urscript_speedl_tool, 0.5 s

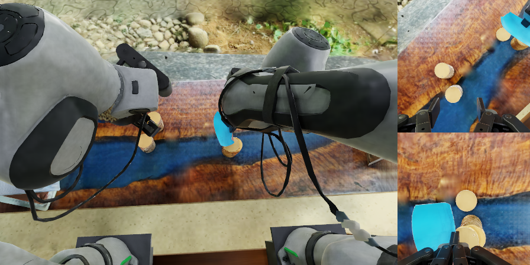R 100 591 285, -24 97 -1, 97 24 5, 1. L -139 457 246, 8 96 28, 75 13 -65, 57. Camera 720, -1 91 42, 100 1 0

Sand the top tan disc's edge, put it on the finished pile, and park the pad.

speedl(in_tool([0.065, 0.192, -0.105, 0.44, 0.03, -0.01]), a=5) # right
rq_move(255) # right
speedl(in_tool([0.144, 0.168, 0.152, -0.22, -0.21, 0.78]), a=5) # left
rq_move(148) # left
